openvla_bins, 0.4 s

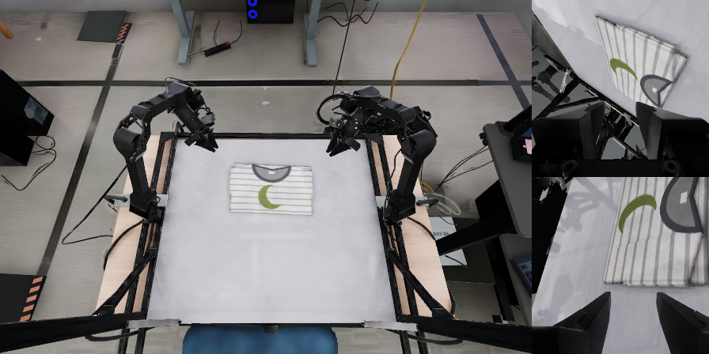R 243 -93 1007, -59 75 30, -12 -45 88, 33. L -195 -110 1010, 61 74 29, 12 -45 88, 33. Camera 1035, 0 -42 -91

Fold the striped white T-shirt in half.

done
